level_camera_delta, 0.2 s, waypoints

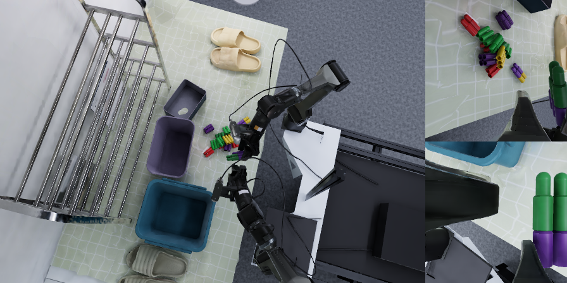R 114 1074 242, -32 80 -51, -18 48 86, 41. L 73 1060 169, -18 68 71, 22 -68 70, 36. Camera 1309, 0 97 26, 100 0 0

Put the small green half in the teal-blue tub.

R500498499496501502459 L510482518511489474499
